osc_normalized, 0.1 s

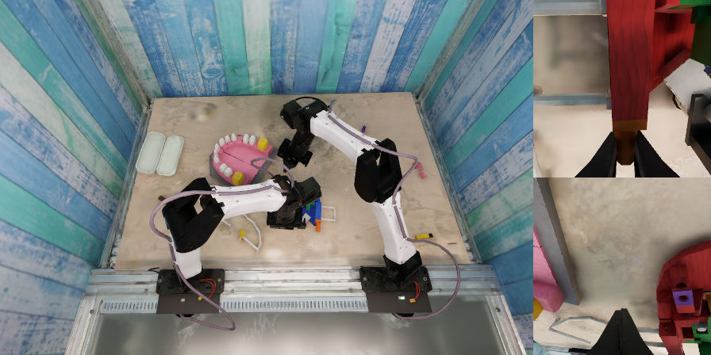R 342 8 85, -18 33 -93, -45 -86 -22, 0. L 163 19 40, 6 -2 -100, -10 -99 2, 12. Camera -176 59 924, 50 1 -86, -1 -100 -2

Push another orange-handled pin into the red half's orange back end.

[0.003, -0.001, 0.000, 0.000, 0.000, 0.000, 1.00, 0.004, -0.004, 0.001, 0.001, -0.004, -0.001, 0.89]
